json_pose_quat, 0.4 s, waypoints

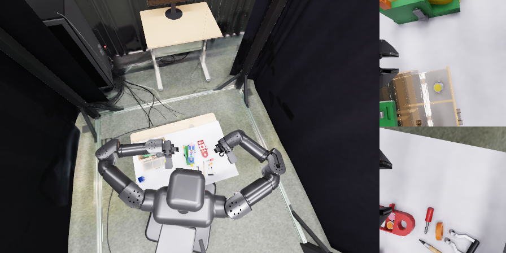R 369 -225 154, 8 7 -99, -58 81 1, 49. L 316 143 154, 9 2 -100, -16 99 0, 15. Camera 66 -6 1294, 38 2 -92, 8 -100 2
{"right": {"position": [0.369, -0.225, 0.154], "rotation": [0.048, -0.304, 0.951, 0.019], "gripper": 0.049}, "left": {"position": [0.316, 0.143, 0.154], "rotation": [0.044, -0.080, 0.996, 0.004], "gripper": 0.015}}

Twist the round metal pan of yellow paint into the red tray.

{"right": {"position": [0.369, -0.226, 0.154], "rotation": [0.049, -0.305, 0.951, 0.017], "gripper": 0.050}, "left": {"position": [0.284, 0.186, 0.139], "rotation": [0.041, -0.094, 0.995, 0.004]}}
